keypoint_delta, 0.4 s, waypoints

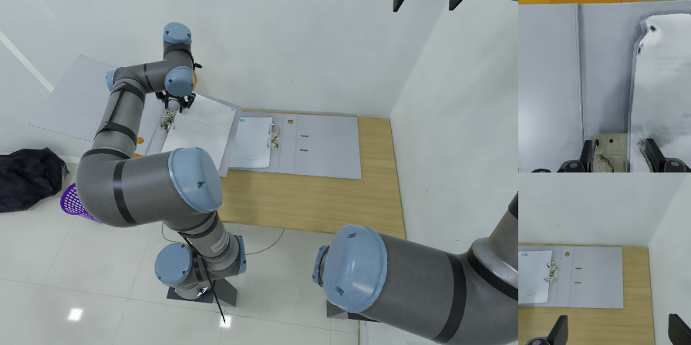R 264 269 484, 6 87 48, 99 -1 -11, 88. L -365 699 711, -37 93 5, 92 37 -13, 51. Camera 1004, -6 86 51, 100 7 0

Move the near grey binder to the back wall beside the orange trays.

R503514531497501496497503496 L497500501463484505537514494
